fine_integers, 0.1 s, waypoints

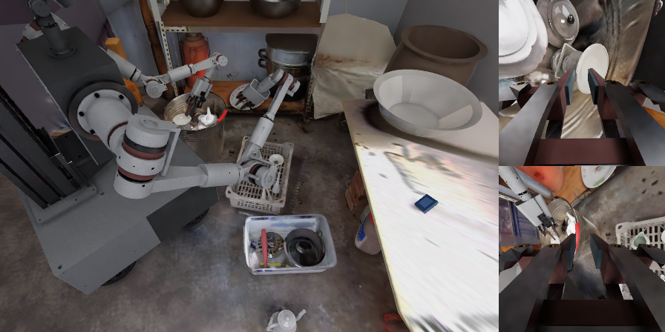R 543 -51 398, -2 65 -76, 43 -68 -59, 22. L 417 219 250, -67 -1 -74, -74 -1 67, 21. Camera -87 -827 1166, 42 48 -77, 75 -66 0
54293,-5142,39797,-23818,-5457,-1689,2167,41699,21909,25010,18020,-17872,-6836,2053

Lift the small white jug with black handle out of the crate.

54407,-13296,17199,-25582,-6403,-5564,2226,41699,21910,25010,18023,-17895,-6789,2204
